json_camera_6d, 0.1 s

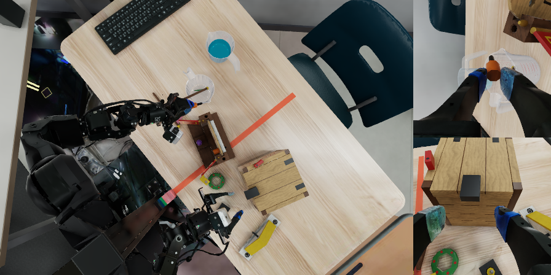R 86 186 887, 84 -37 41, 42 90 -6, 51. L -47 -94 928, 81 -22 55, -41 45 79, 14. Camera 1074, 0 -6 -100
{"right": {"position": [0.086, 0.186, 0.887], "rotation": [0.347, -0.221, -0.911, 0.424, 0.904, -0.058], "gripper": 0.051}, "left": {"position": [-0.047, -0.094, 0.928], "rotation": [0.420, 0.864, -0.277, -0.411, 0.453, 0.791], "gripper": 0.014}}

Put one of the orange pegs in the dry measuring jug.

{"right": {"position": [0.083, 0.183, 0.886], "rotation": [0.353, -0.204, -0.913, 0.392, 0.918, -0.054], "gripper": 0.050}, "left": {"position": [-0.031, -0.123, 0.927], "rotation": [0.433, 0.848, -0.306, -0.453, 0.498, 0.739], "gripper": 0.000}}
